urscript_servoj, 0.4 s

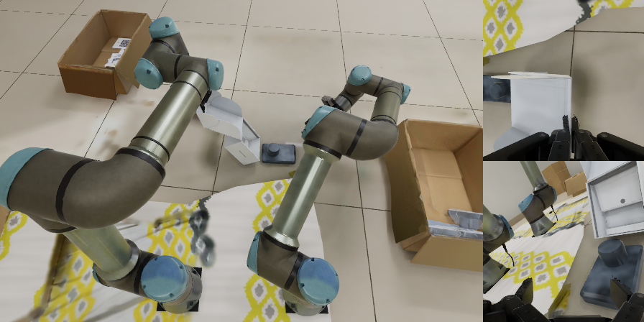R joints 61 -31 47 -34 -73 36, 566 -274 109, -65 69 -31, 73 49 -47, 88. L joints 76 -82 88 -100 -102 -12, 564 153 286, -1 -21 -98, 3 98 -21, 2. Camera -126 -11 1005, 54 2 -84, 2 -100 -1
servoj([1.0713, -0.5489, 0.8145, -0.5956, -1.2751, 0.6351]) # right
rq_move(0) # right
servoj([1.3299, -1.4320, 1.5407, -1.7366, -1.7843, -0.2017]) # left
rq_move(248) # left

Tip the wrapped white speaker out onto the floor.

servoj([1.4242, -1.4123, 1.5746, -1.7793, -1.8991, -0.1102]) # left
rq_move(255) # left
